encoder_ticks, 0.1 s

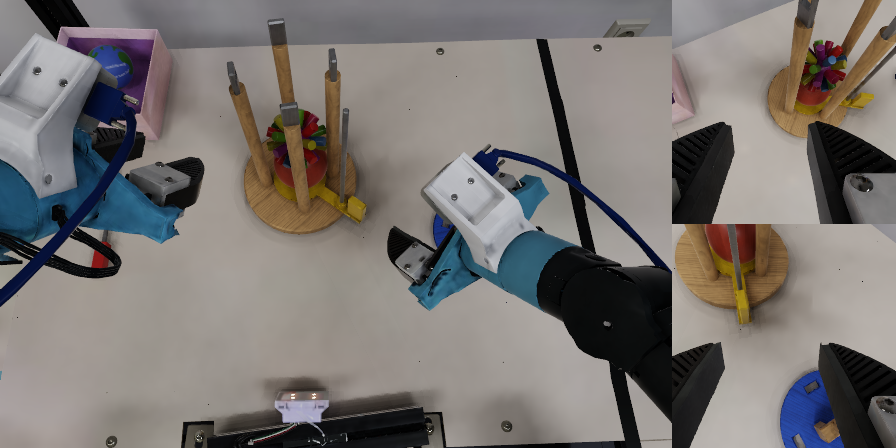R joints 17 69 -36 27 21 -47, 300 -144 126, 57 37 -73, 65 -75 13, 67. L joints -26 72 -64 -4 44 5, 324 117 233, 59 -34 -73, -48 -88 2, 49. Camera 118 -34 622, 33 -2 -94, -4 -100 1
2242,2836,1638,2352,2289,1514,67,1747,2873,1320,2000,2549,2107,49

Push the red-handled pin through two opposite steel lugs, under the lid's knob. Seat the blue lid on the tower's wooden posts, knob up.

2253,2777,1688,2223,2227,1676,68,1793,2828,1404,2009,2524,2101,48
